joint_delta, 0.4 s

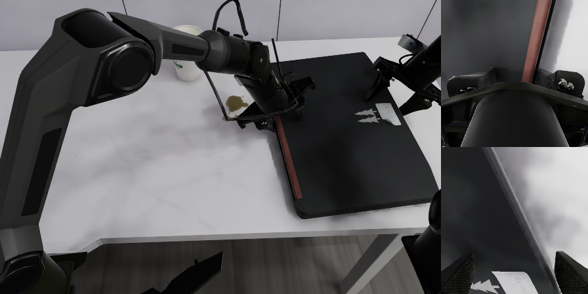R joints -23 110 -63 29 54 -21, 330 -346 47, 6 39 -92, -36 -85 -38, 69. L joints -51 130 -91 -17 29 -48, 310 -127 40, 14 -44 -89, -15 87 -46, 54. Camera -184 36 593, 62 -3 -79, -8 -100 -2

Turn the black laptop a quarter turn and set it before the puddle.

R522509493525560520497 L490486466494519484497
